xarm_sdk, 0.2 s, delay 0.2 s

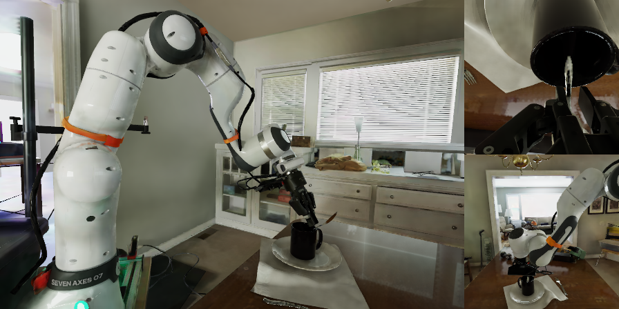R 607 80 140, 27 -42 -86, 84 55 -1, 22. Camera 173 -535 410, 26 96 -8, 97 -26 2
arm.set_servo_cartesian([607.5, 80.0, 140.1, -179.5, 30.2, 123.4])
arm.set_gripper_position(208)

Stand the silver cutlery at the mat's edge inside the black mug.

arm.set_servo_cartesian([590.2, 87.7, 170.2, -179.9, 27.3, 124.2])
arm.set_gripper_position(290)
